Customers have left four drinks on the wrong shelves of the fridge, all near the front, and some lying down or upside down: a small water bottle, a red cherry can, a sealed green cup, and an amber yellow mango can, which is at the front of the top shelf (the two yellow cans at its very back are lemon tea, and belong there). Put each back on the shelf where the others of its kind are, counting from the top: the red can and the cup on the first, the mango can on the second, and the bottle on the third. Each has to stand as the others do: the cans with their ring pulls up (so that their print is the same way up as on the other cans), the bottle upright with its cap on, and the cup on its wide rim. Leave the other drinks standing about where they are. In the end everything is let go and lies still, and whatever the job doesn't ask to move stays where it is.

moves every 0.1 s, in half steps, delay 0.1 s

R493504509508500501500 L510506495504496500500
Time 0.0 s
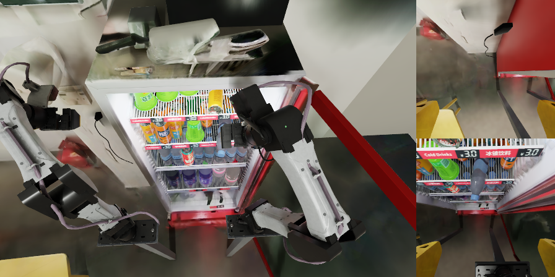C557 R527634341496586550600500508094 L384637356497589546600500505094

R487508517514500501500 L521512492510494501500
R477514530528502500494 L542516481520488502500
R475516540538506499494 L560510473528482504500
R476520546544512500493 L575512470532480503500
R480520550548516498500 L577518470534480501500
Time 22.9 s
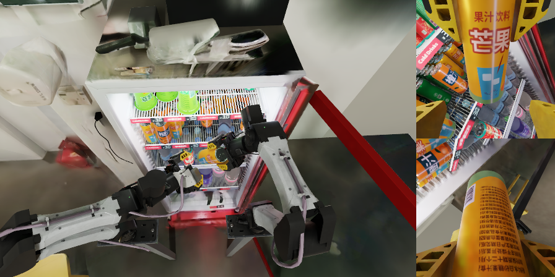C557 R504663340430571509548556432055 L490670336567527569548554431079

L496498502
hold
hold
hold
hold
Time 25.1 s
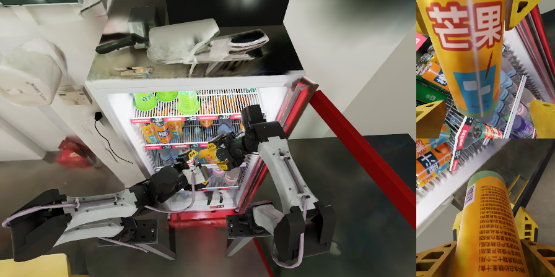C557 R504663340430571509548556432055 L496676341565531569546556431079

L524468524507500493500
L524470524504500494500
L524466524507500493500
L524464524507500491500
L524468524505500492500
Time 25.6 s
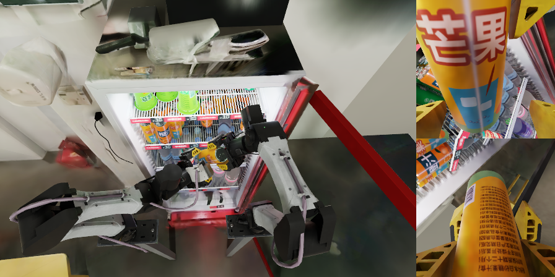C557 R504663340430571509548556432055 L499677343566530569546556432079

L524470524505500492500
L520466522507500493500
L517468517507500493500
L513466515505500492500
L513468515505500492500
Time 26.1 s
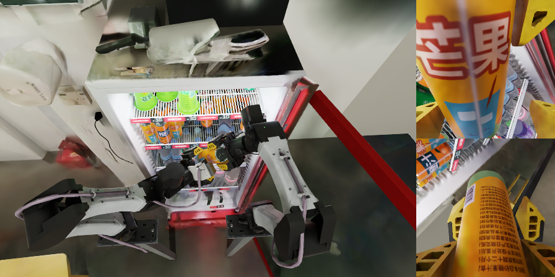C557 R504663340430571509548556432055 L500677344566530569546556432079

L513466515505500492500
L513468515505500492500
L511476511504500494500
L505488506
L502496502
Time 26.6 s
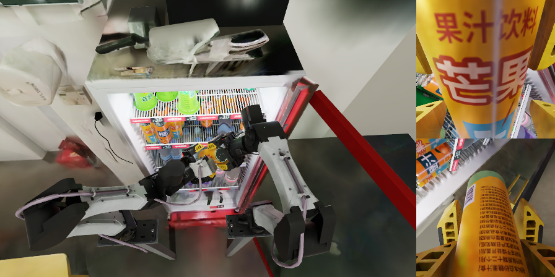C557 R504663340430571509548556432055 L502673346566527570548556433079

L502496502
hold
hold
hold
hold
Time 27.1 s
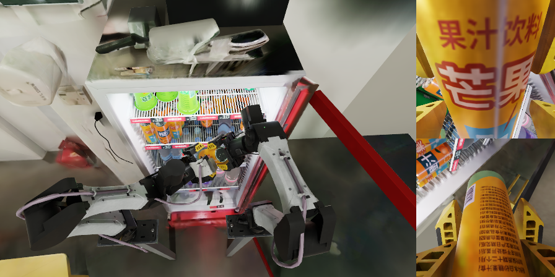C557 R504663340430571509548556432055 L502673346566526570548556433079

L500500500500500500460
L500500500500500500460
L500500500500500500477
L500500500500502500481
L500500500500500500481
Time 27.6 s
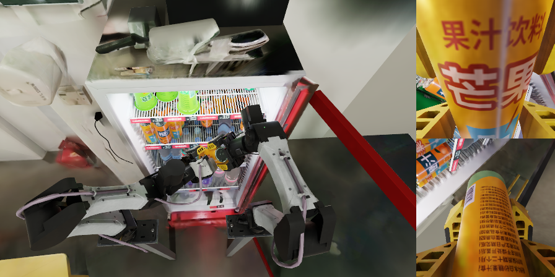C557 R504663340430571509548556432055 L502673346566526570548556433055

L500500500500500500481
R500500500500500500526
R500500500500500500526
R516486497500500500518
R533480495 L500490500
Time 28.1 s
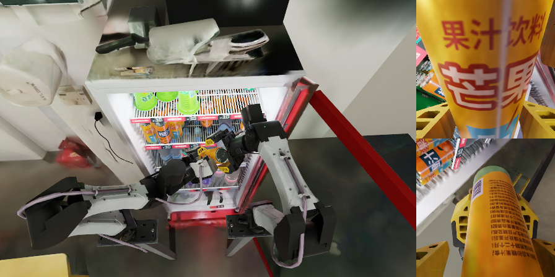C557 R504661340429570509547557433079 L502674346566528570547557432055

R538474497 L496498506499494494490
R536476501504498496500 L493506511497488492490
R528488500507494493500 L486526523493476487490
R522496502509492491500 L477546530487464487490
R520502502511490487500 L465560533481454484490
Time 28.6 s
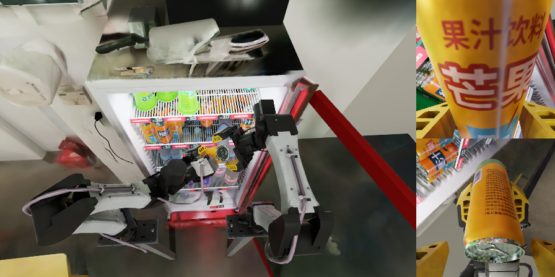C557 R510654339429570510547557433079 L503675348565525572552554434055

R522506502511488483500 L459562535481448482490
R524510502518484475500 L459552535484446479490
R528514504523482468500 L459546531486446477490
R528516504527480464500 L461536533490446473490
R526518502527478464500 L465524533495444469490
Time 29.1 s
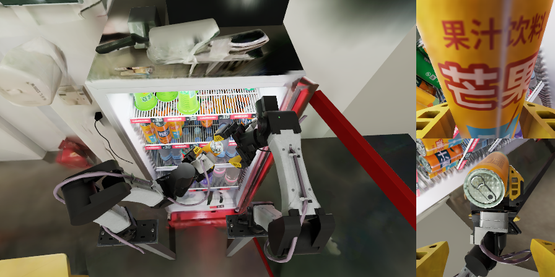C557 R512652340434574513557561446079 L498686356544528585573544447055

R524516500523482468500 L467516535497444466490
R522514500520486472500 L471506536501444462490
R520514502514492479500 L471500536503446462490
R516514501507496483500 L471502532505448464490
R514514501503500486500 L472500526507454466490
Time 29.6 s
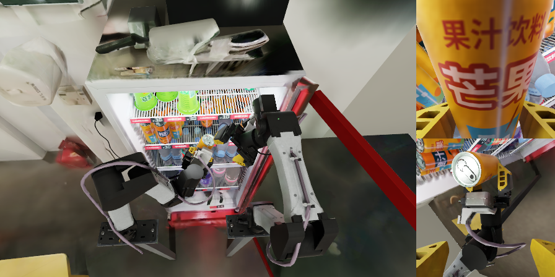C557 R514653340441579516569560460079 L493692362522525594591529471055

R512512501503500488500 L474500524507458468490
R512512501503500490500 L474498518506462472490
R512510501501500490500 L477498516508466475490
R510510499501500492500 L477498514508468477490
R506508499 L477502514508470481490
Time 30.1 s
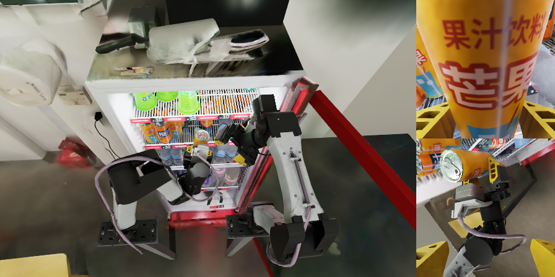C557 R515653340444581517572558461079 L491693367507521598598515490055

R504506498 L477500512508470481490
R500506498 L477500512510472481490
R500504498 L477500510509472483490
R500504498 L475502510507474485490
R500504498 L475500506505478488490
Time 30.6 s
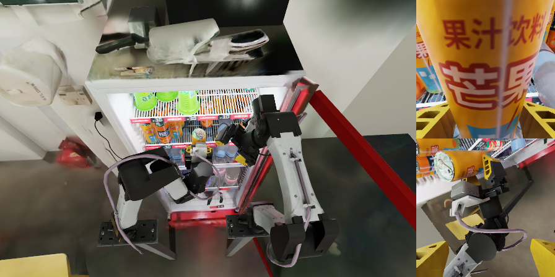C557 R515654340446582518573557462079 L490694369498517598600505501055

R500504498 L478498504505482492490
R500504498 L482498500504486496490
R500504498 L482500500502488498490
R500504498 L484500501502488500490
L484500501502490500490
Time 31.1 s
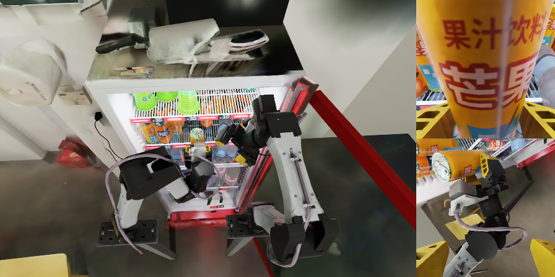C557 R515654340446582518573556462079 L489694370495516598600501505055

L486500501502490500490
L490502499500494500490
L494502499
hold
hold
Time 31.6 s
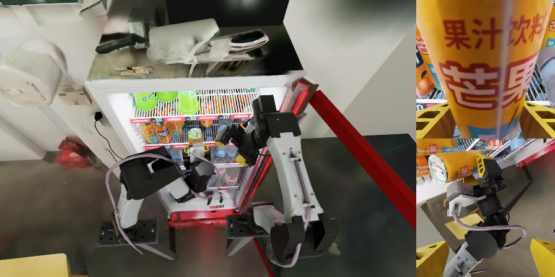C557 R515654340446582517573556462079 L487694370490516598600500510055

hold
hold
L500502520
L496504542
L497508562
L502510568500506504490
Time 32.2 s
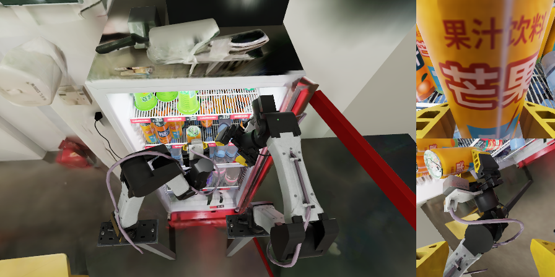C557 R515654340446582517573556462079 L485694374487515598599499513055

L509508563500510504490
L513506555499512506490
L514506545500512504490
L517504542500512504490
L515504533500512504490
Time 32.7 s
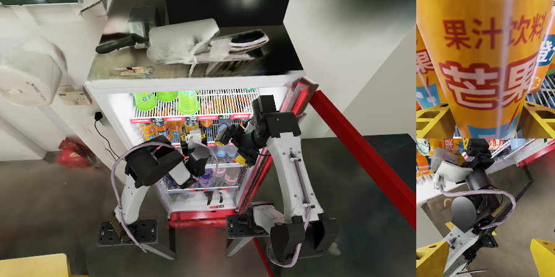C557 R515654340446582517573556462079 L483696386485515598599499515055

L516504529500512502490
L516506523500512502490
L516508521500512502490
L517508515500510502490
L517510511500510502490
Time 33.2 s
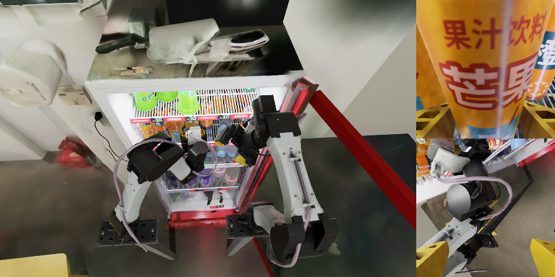C557 R515654340446582517573556462079 L483698391486516598599500514055

L515510507502510500490
L516512505502508500490
L514514503500508502490
L514514503500508502490
L512512501500508502490
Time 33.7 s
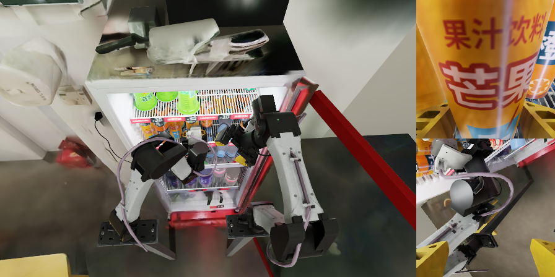C557 R515654340446582517573556462079 L484700393487516598599499513055

L512512501500508502490
L510512499498508504490
L510512499498508504490
L510512499498508504490
L510512499498508504490
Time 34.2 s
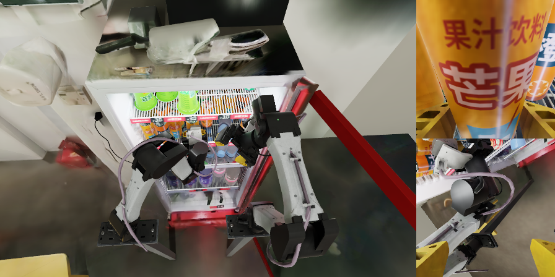C557 R515654340446582517573556462079 L484700393487515598599498513055

L510512499498508504490
L508512497496506504490
L506510497496506502490
L506510499496506502490
L506510497496506502490
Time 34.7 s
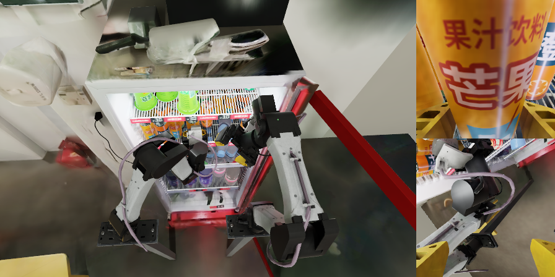C557 R515654340446582517573556462079 L484700393488514598599500513055

L504510496
L504510496
L502510496
L502510496498504500521
L504510496498504500521
